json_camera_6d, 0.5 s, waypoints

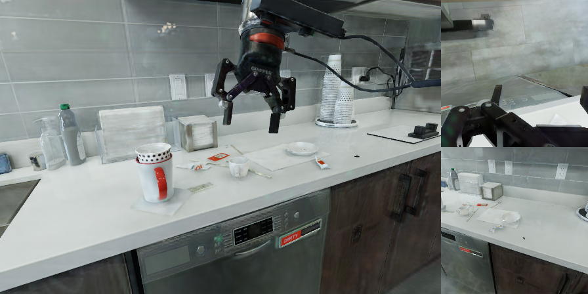R 52 -30 390, -13 99 -2, -94 -13 -32, 86. Camera 310, -4 -95 -31
{"arm": {"position": [0.052, -0.030, 0.390], "rotation": [0.317, 0.019, -0.948, -0.940, -0.130, -0.317], "gripper": 0.086}}

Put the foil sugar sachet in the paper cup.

{"arm": {"position": [-0.014, -0.008, 0.543], "rotation": [-0.400, -0.222, -0.889, -0.871, -0.209, 0.444], "gripper": 0.052}}
